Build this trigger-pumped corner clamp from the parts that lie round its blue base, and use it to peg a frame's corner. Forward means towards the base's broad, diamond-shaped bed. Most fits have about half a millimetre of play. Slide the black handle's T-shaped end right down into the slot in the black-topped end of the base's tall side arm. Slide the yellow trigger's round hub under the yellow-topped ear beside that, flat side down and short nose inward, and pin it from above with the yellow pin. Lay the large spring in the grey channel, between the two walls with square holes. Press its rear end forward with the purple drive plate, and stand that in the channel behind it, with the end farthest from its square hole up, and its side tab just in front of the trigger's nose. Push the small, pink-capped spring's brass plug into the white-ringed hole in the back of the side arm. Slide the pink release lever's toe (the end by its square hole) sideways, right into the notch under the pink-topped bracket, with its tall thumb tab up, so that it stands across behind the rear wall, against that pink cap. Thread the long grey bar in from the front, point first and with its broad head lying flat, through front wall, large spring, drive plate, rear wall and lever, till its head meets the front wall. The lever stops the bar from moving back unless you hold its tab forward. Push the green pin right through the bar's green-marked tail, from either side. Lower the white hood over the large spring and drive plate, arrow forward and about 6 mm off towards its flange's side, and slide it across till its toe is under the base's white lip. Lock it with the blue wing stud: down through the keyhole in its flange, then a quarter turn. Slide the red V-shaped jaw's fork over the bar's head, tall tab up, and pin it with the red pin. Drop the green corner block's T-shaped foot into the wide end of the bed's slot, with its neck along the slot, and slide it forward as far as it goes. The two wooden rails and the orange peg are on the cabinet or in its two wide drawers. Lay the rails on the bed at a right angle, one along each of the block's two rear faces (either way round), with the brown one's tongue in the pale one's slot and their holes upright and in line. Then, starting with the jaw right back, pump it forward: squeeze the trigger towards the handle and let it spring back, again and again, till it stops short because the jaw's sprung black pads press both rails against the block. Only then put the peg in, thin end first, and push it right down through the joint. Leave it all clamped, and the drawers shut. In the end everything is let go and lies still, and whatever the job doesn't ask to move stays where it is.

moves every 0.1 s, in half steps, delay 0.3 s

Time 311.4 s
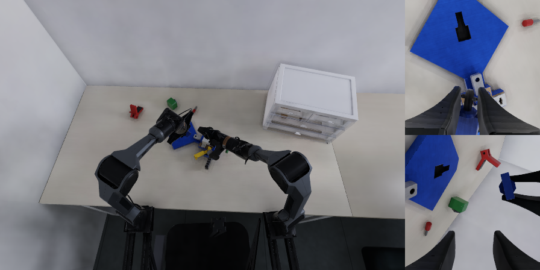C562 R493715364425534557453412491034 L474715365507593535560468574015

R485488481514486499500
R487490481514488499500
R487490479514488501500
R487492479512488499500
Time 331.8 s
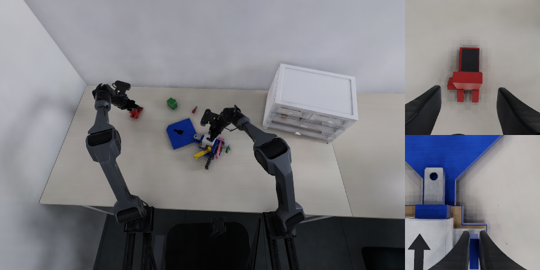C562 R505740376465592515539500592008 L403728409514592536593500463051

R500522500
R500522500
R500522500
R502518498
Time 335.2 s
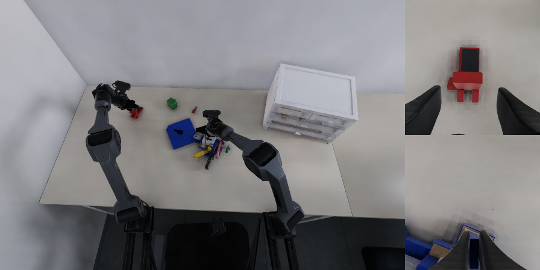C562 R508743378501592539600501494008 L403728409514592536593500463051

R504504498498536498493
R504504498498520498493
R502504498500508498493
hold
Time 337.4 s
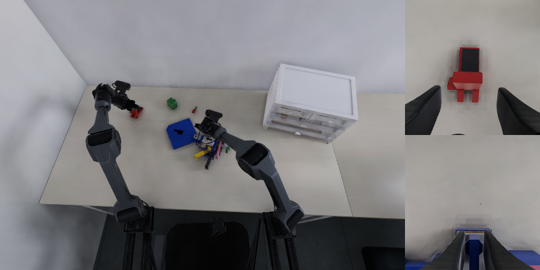C562 R509745378515592536592500462016 L403728409514592536593500463051

R500496500
hold
hold
L502516508
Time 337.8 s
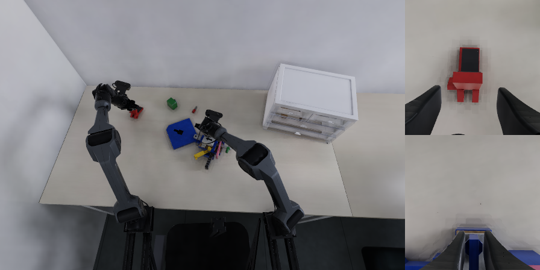C562 R509745377514592536592501462016 L403728409514592536593500463051

L505528514
L505530516
L505528516
L507522514
L509518514
L509512512
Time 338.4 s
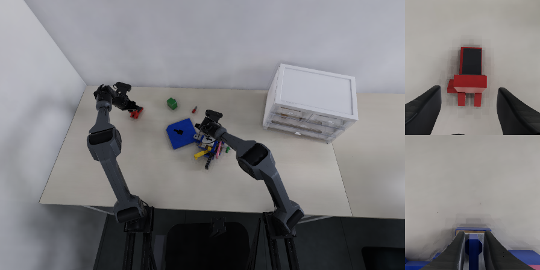C562 R509745377514592536592501462016 L402733410514593535593499464051

L511510511
L511512511
L511514511
L511514511
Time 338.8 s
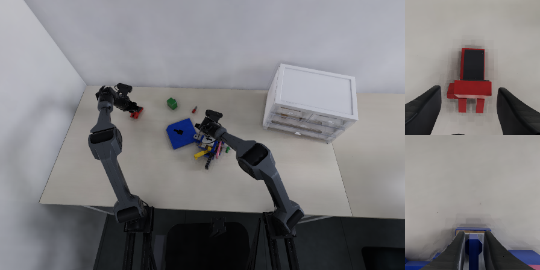C562 R509745377514592536592501462016 L402736411514593535593500464051

L508510510
L508504508
L508500508
L508498506
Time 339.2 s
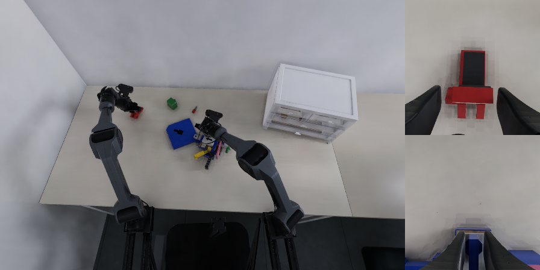C562 R509745377514592536592501462016 L403738412514593535593500464051

L508498506
L506498504
L504500502
hold
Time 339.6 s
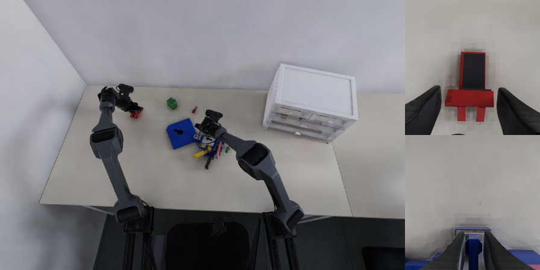C562 R509744377514592536592500462016 L403738413514592535593500464051

hold
L500500500500500498468
L500500500500500498468
L500500498500500500482
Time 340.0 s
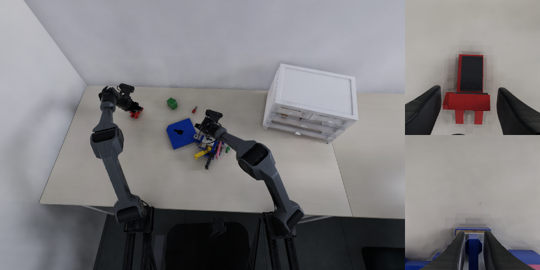C562 R509744377514592536592500462016 L404738413514592536593500463051

L498500498500500500488
L498500498500500500488
L498500498500500500488
hold
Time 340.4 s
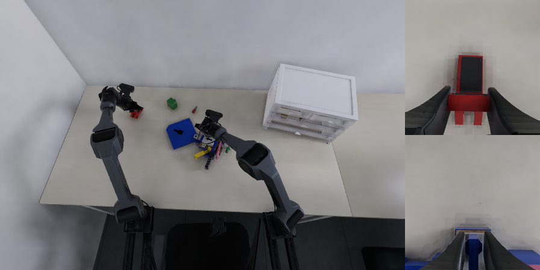C562 R509744377514592536592500462016 L404738413515592536593500463032

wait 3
R496478492500498500500 L500480498
R493458484 L500458496
R489454489502488500500 L514450495498490492490
R490456499504476498500 L526444497497484486490
R493470510506464496500 L540454496497472480490
R495480518508456494500 L554466493495468474490
R493484522510452494500 L564476491492464470490
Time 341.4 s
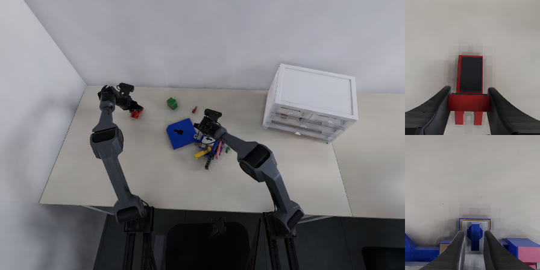C562 R507739375513592536593501465016 L405736412516592535594497465032

R491482528514452493500 L568482491488464469490
R492478532516452493500 L566482489488462469490
R492478532516452493500 L563480487486462471490
R494476532518450491500 L563480485486462471490
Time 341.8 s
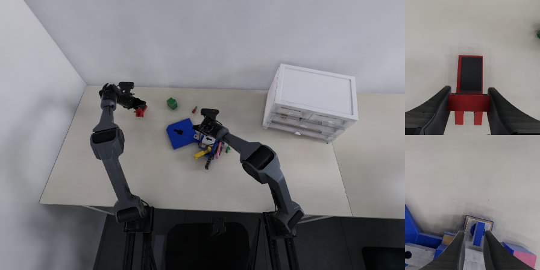C562 R506736375508591540599497487016 L412732411522591534597484483032

R494474530520450491500 L561480485486462471490
R493474528520452491500 L561480485484464471490
R491472528522452491500 L559478485484464471490
R493472528521452489500 L559478485485462473490
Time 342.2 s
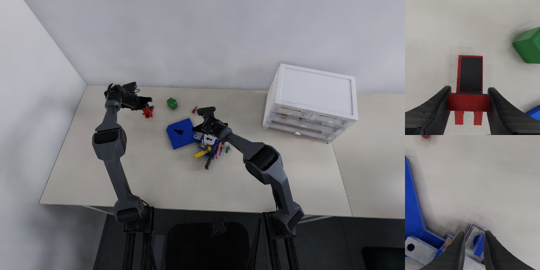C562 R504733378500589546599494513016 L422731409529590532595468505032

R493470528523454489500 L559480481483462471490
R493468526523454487500 L559480481483464473490
R491468524523454487500 L557480483483464473490
R493468524525454487500 L555478483481464473490
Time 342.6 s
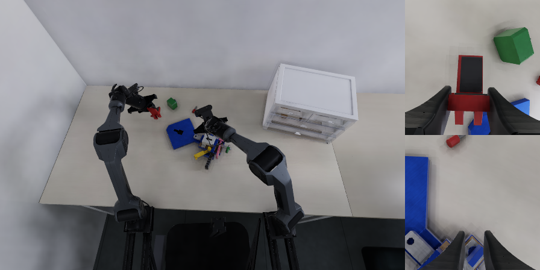C562 R503730381492585552592486537016 L432729406535589530586456528032

R493466522527456487500 L555478481481464473490
R493466522527456487500 L555478479479464475490
R491464520527456487500 L555480477479464475490
R491464520529456484500 L555480479477464475490
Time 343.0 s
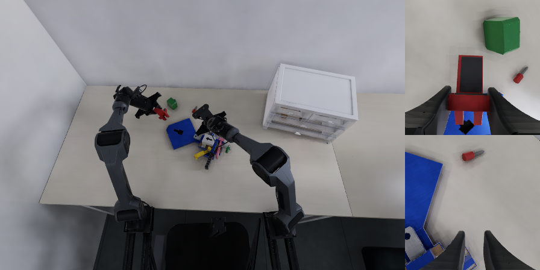C562 R502726383484581557579476556016 L440728402542587528571450549032

R493462518529458486500 L553480477477464475490
R493462516529460486500 L551478477477466475490
R493462514531460484500 L551480475475466477490
R493462512533460484500 L551480475475466477490
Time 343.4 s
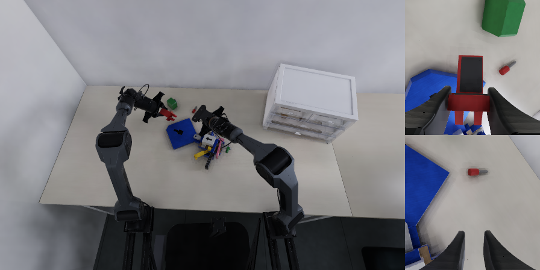C562 R501722384477576561561462570016 L449726399547584525552450569032

R493460512533460484500 L551480473473466477490
R493460512533462484500 L549480473473466477490
R493458512535464484500 L549480473473466477490
R492458508535464484500 L547480474471466477490
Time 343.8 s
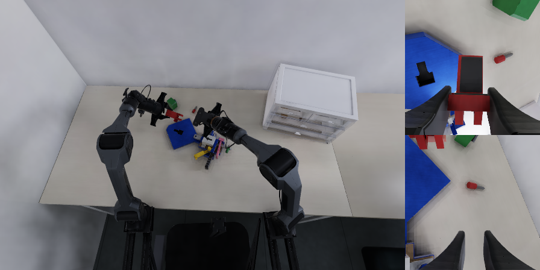C562 R499718385469569565540448575016 L457725394553582523532456584032

R494458508535464484500 L547480472471468479490
R494458506537464482500 L547480472471468479490
R496458504537466482500 L547480470469468480490
R496458502537468484500 L545480470469468480490
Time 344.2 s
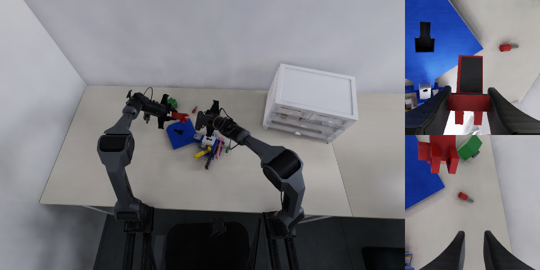C562 R498713385462562568519433572016 L464723390557579520511469594032

R494456502539468482500 L542480468469468480490
R494458500539468482500 L542482468467468480490
R496462496539470480500 L542482468467468482490
R497472490539470480500 L542482468465470482490
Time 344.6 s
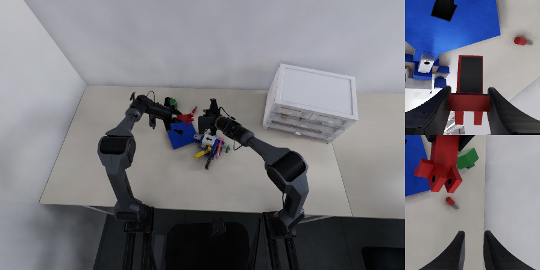C562 R498708385455555571498421561016 L470721385562577517491485598032

R499480486537472480500 L540480466465470482490
R499492482535472480509 L538480466465470482490
R501500478531472478509 L538482464465470482490
R501510472531470476512 L529484477475480487490
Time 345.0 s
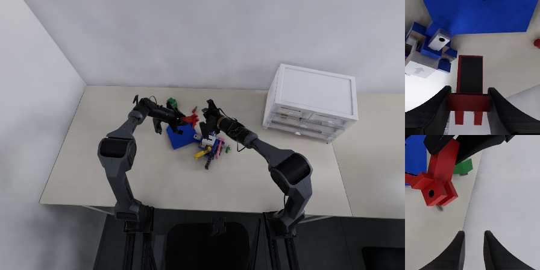C562 R497704384450549571480413545016 L476720382565574516474502597032

R502518466531468474508 L517488487488490493490
R502520464529468477512 L508488496496496496490
R502516468527472481509 L506490496
R503510474523478485500 L506490496
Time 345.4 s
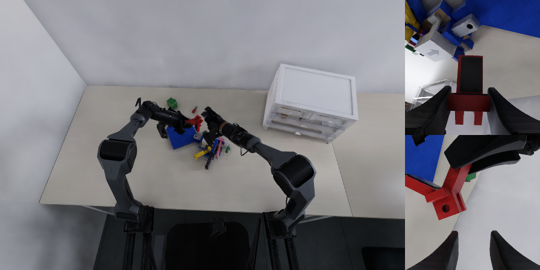C562 R497707378444546569459412526030 L481719377569571513460522589032

R501500486518486493500 L506490496
R501496490514488495508 L506492496
R499496490512490497508 L504496496
R499498490512490497500 L502498498
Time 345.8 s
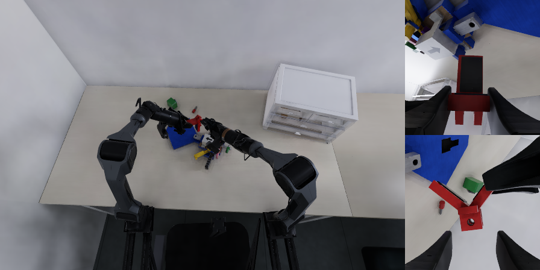C562 R498711372440546565446416510040 L481718377569571514459523588032

R501498490514490495500
R499498490514490495500
R499498490512490497500
R499496490510490499500
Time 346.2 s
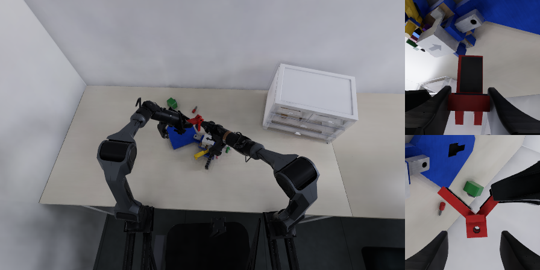C562 R498713369438546563441419502048 L482717376569571514458523588032

R498492496508494502500
R498490500506496504500
R498488504506498504500
R498488502504498504500
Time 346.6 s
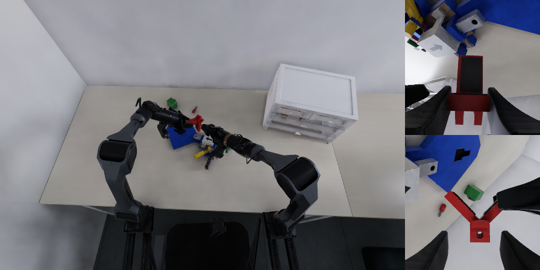C562 R499714367437546562438421496048 L482717376569571514459524588032

R498490504504498504500
R498490504504498506500
R500492504
R500496502
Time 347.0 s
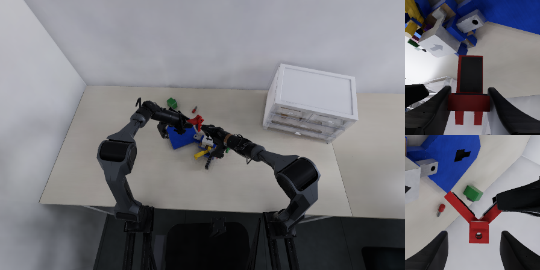C562 R499714367437546562438422494048 L482717376569571514459524588032

hold
hold
hold
R489508513
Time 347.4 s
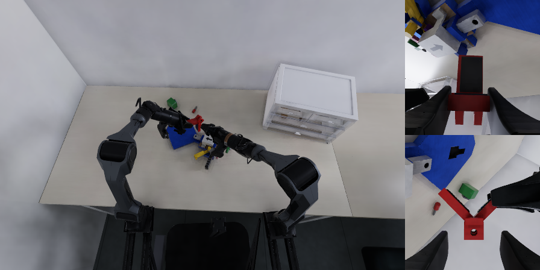C562 R498712367435543563440420493048 L482717376569571514459524588032

R479514521
R477514523502500500500
R475512523
R475508521
R475504519
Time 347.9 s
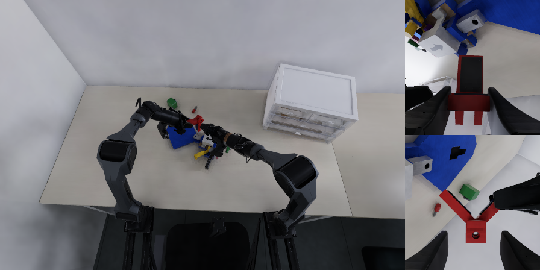C562 R497714369435544562439421493048 L482717376569571514459524588032

R481502513
R483502511
R483504513
R481504515
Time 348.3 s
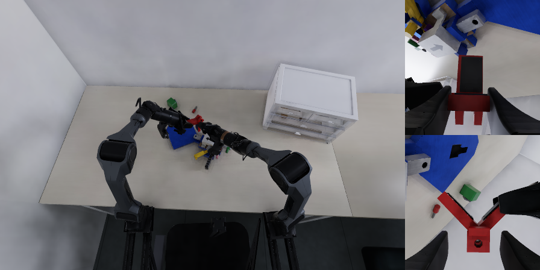C562 R495716372436544563439421492048 L482717376569571514459524588032

R479506515
R483504511
R488502507
R492500504
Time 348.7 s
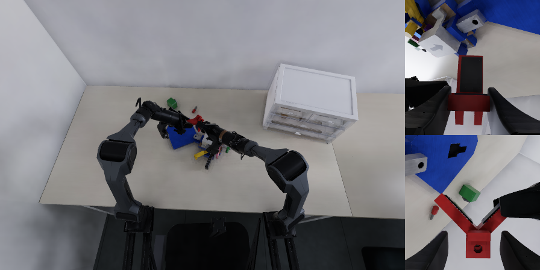C562 R493717373435543563439421492048 L482717376569571514459524588032

R492500504
R492500502
R492498502
R494500502
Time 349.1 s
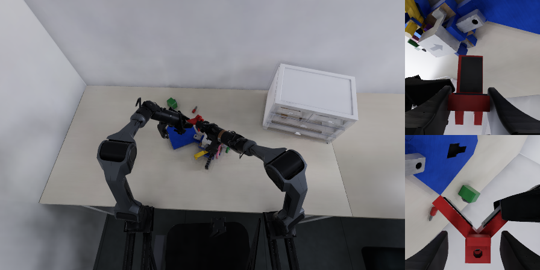C562 R493717374435543563439421492048 L482717376569571514459524588032

R496500502
hold
hold
hold
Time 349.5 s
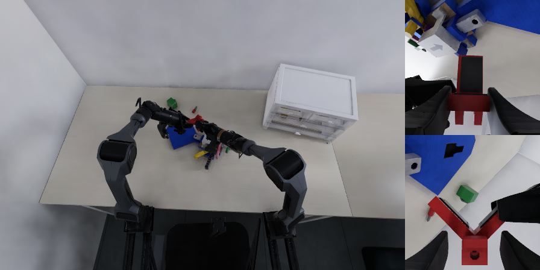C562 R492717374435543563440420492048 L482717376569571514459524588032

R502502500500500498462
R502502500500500498462
R500502500500500500477
R502502500500500500489
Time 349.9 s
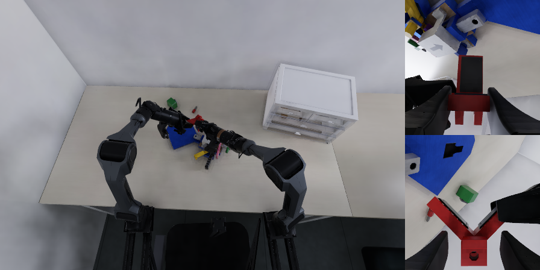C562 R491717374435542563440420492048 L482717376569571514459524588032

R502502500500500500489
R500502500500500500489
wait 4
L500500500500500500514
L500500500500500500511
L500500500500500500507
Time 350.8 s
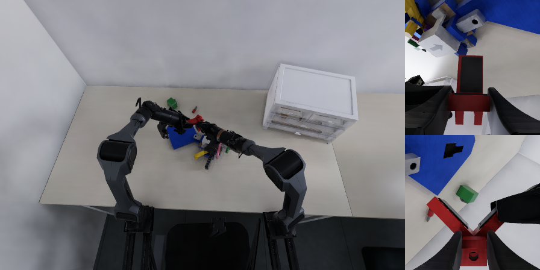C562 R491717374435543563440420492022 L482717376569571514459524588032

R500494500
R500492500
R500492500
R500494498 L486488497
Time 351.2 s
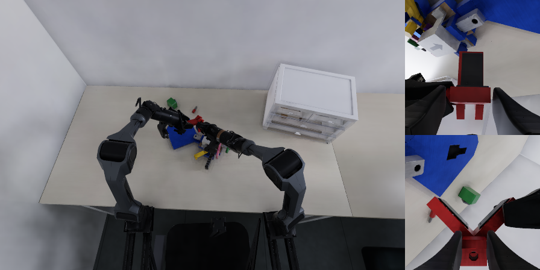C562 R491718374435543563439421492022 L482717376569571514459523588042

R500494498 L472474493
R500494500 L461462490
R500494500 L453458490
R500496500 L468474494
R500496498 L482488497
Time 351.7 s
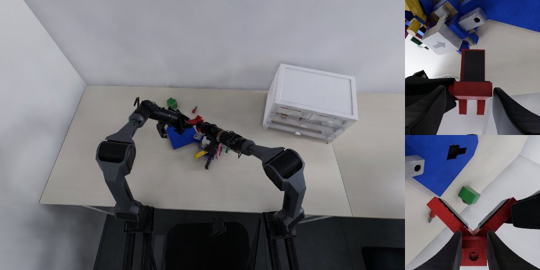C562 R491718374435543563439421492022 L481716376570570513459524588042

L490500499
L494502498
L494502498
L494502498
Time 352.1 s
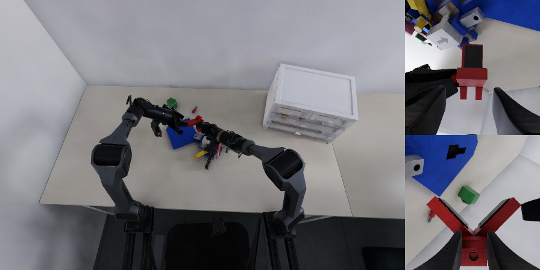C562 R491718374435543563439421492022 L476710375571570514459524588042

L496502498
hold
hold
hold
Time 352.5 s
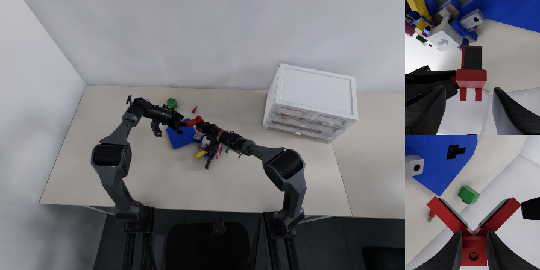C562 R491718374435543563439421492022 L476710375570570513459524588042

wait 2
R501488518490512505490 L491500488510510507500
R504478534481524511490 L485500479521520515500
R504474544473532515490 L478502469527528521500
R504476546471534516490 L476506467531532522500
R502490544469534516490 L474508469531532522500
